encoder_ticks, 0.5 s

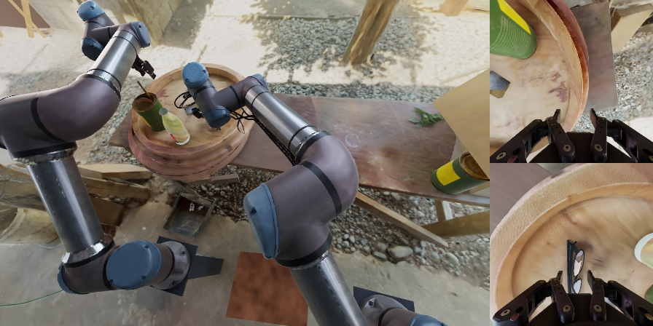R joints 132 -33 45 -121 -94 13, 611 350 112, 30 17 -94, -49 87 0, 56. L joints 109 -44 50 -106 -96 33, 762 717 184, 20 -5 -98, 25 97 0, 66. Camera 78 0 764, 43 20 -88, 23 -97 -11
3547,1669,2556,675,980,2193,56,3287,1548,2618,844,954,2423,66

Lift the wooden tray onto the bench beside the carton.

3551,1601,2558,752,958,2253,66,3287,1548,2618,844,954,2423,66
